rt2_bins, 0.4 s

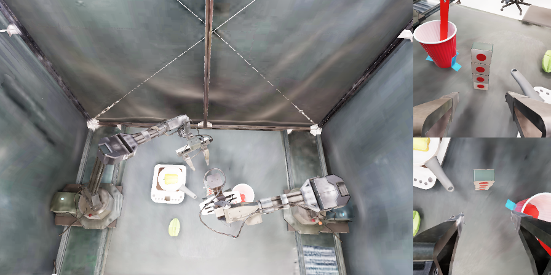R 14 -51 202, 46 14 -88, 33 -94 2, 57. L 160 14 144, -76 -38 -53, -46 89 2, 58. Camera -220 5 1234, 43 -1 -90, 2 -100 2

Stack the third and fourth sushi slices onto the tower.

1 128 128 128 128 128 128 40 128 128 128 128 128 128 39
